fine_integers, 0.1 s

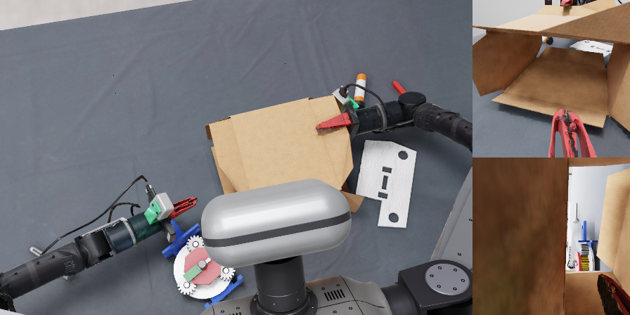R 432 -219 139, -4 100 0, -1 0 -100, 51. L 340 101 118, 30 -94 -17, -95 -30 -2, 0. Camera -26 80 1287, 36 -8 -93, -22 -98 0
43175,-21917,13889,-15712,-257,380,5100,33969,10087,11850,15723,-11747,13395,0

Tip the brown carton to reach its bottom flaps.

43138,-21823,13852,-15721,-356,380,5024,27735,8854,10625,16444,-12402,11785,0
